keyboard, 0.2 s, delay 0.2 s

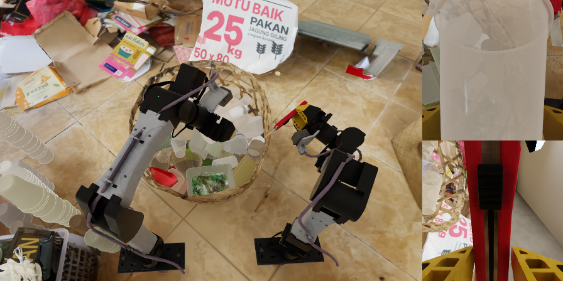R 260 649 523, -70 -10 71, 8 -100 -5, 30. L 7 595 440, 55 78 30, 68 -20 -70, 77. Camera 1089, -2 84 54, 100 3 0

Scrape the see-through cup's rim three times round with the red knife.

R> x3 L> a1 x3
